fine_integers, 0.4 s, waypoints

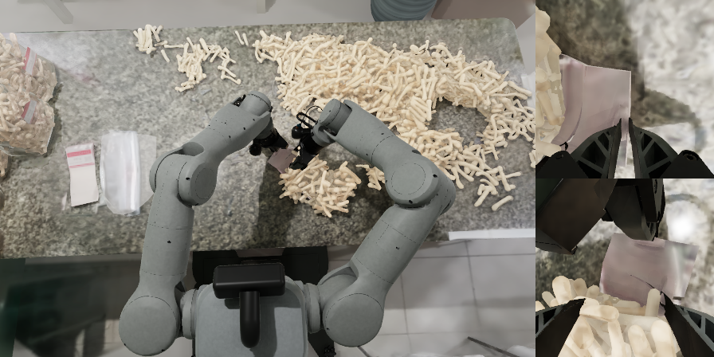R 423 -140 62, -17 44 -88, 88 -33 -34, 75. L 465 -80 37, -13 -27 -95, 52 80 -30, 10. Camera 118 -35 1082, 23 -1 -97, -4 -100 0
42345,-13969,6237,-22279,-14428,-1419,7526,46520,-8045,3692,-8643,-29338,4689,965

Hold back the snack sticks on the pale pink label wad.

41557,-15887,4951,-22660,-14318,-855,7494,48267,-4953,4242,-8489,-29862,3458,0
